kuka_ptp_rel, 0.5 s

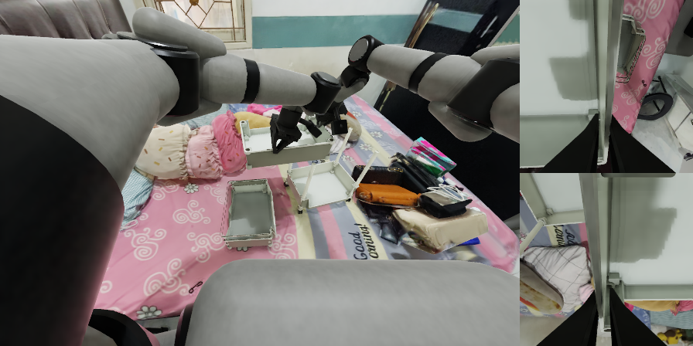R joints -75 21 -52 -50 -86 -69 -22, 637 -157 422, 32 4 -95, -16 99 -2, 10. L joints -85 8 -79 -83 -13 76 -97, 494 13 420, -8 27 -96, -99 -17 3, 9. Torso joints 488. Base. Camera 65 61 761, 69 0 -72, 1 -100 0

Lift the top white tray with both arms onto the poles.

R: PTP_REL {A1 0.21, A2 -0.19, A3 0.11, A4 0.36, A5 -0.87, A6 0.01, A7 0.10}
R: GRIP(0.0)
L: PTP_REL {A1 0.26, A2 -0.44, A3 -0.17, A4 -0.23, A5 0.33, A6 0.16, A7 -0.35}
L: GRIP(0.0)
SET_base({forward 3.5, left -17.8, turn_left 0.23})
